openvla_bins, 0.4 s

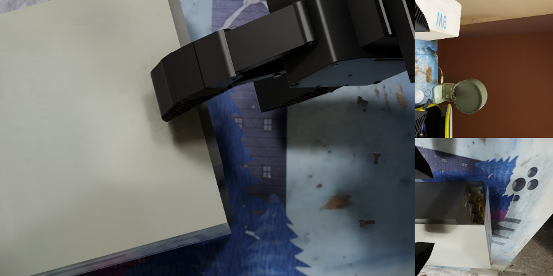R -1 -24 801, -66 31 69, -71 7 -70, 81. L -241 -180 693, 10 -90 44, 100 8 -6, 94. Camera 854, -4 -17 -98

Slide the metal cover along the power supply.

125 129 132 128 128 128 222 128 128 128 128 128 128 255
